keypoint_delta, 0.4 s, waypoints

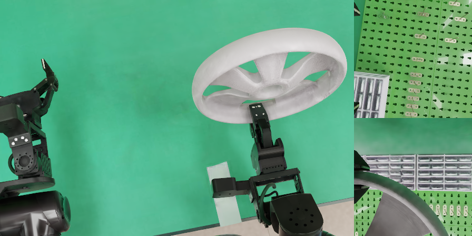R 168 1103 527, -19 -2 98, 0 -100 -2, 19. L -315 972 572, -23 -13 96, 97 -11 22, 107. Camera 1233, 0 91 42, 100 0 0

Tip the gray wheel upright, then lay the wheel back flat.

R498495502501479501501516501
